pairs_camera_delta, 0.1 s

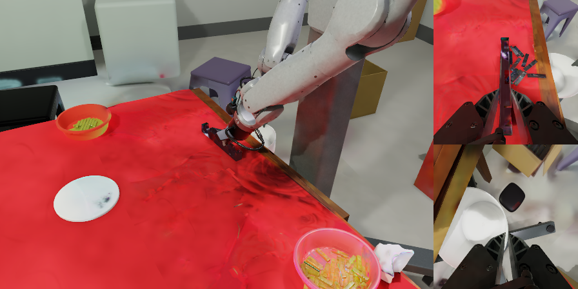R 172 -71 1307, -4 74 67, 52 -55 65, 3. L 36 0 1106, -32 42 85, 83 -31 47, 21. Camera 683, 0 -80 -59

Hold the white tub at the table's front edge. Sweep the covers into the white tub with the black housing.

R: position x=+0 y=+0 z=+0 grip=-3 | L: position x=+9 y=-2 z=+4 rotation rx=-0.2 ry=+1.9 rz=+0.7 grip=-5
